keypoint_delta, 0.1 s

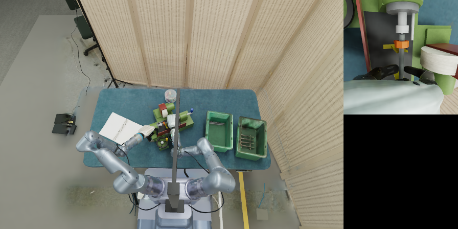R -35 1292 649, -14 94 32, -36 -34 87, 9, tips 1 107 99, -20 121 130, -26 79 87, -42 75 79, -59 69 78. L -138 1232 496, 45 87 -20, 49 -6 87, 42, tips 3 87 123, 21 125 146, 30 69 105, 44 68 91, 58 62 77. Camera 1407, -2 88 48, 100 2 0

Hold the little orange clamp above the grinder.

R502489501497496507504502492t500500500 L509502510522481499535484503t500500500i500500500
